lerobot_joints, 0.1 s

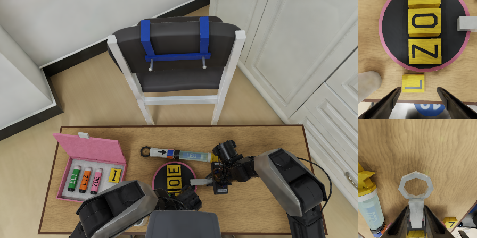R joints 28 127 -67 3 14 113, 320 -89 349, -2 43 -90, -100 -6 0, 22. L joints -57 130 -65 13 15 -58, 197 41 352, 2 -2 -100, 6 -100 2, 66. Camera 160 -1 1276, 41 3 -91, 2 -100 -2
{"right_j1.pos": 27.5, "right_j2.pos": 127.1, "right_j3.pos": -66.9, "right_j4.pos": 2.9, "right_j5.pos": 14.2, "right_j6.pos": 113.0, "right_grip.pos": 23, "left_j1.pos": -56.8, "left_j2.pos": 130.3, "left_j3.pos": -65.4, "left_j4.pos": 13.0, "left_j5.pos": 15.2, "left_j6.pos": -57.5, "left_grip.pos": 70}

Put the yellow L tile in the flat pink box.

{"right_j1.pos": 27.5, "right_j2.pos": 127.0, "right_j3.pos": -66.9, "right_j4.pos": 2.9, "right_j5.pos": 14.2, "right_j6.pos": 113.0, "right_grip.pos": 9, "left_j1.pos": -56.7, "left_j2.pos": 130.9, "left_j3.pos": -64.6, "left_j4.pos": 13.0, "left_j5.pos": 15.3, "left_j6.pos": -57.4, "left_grip.pos": 71}
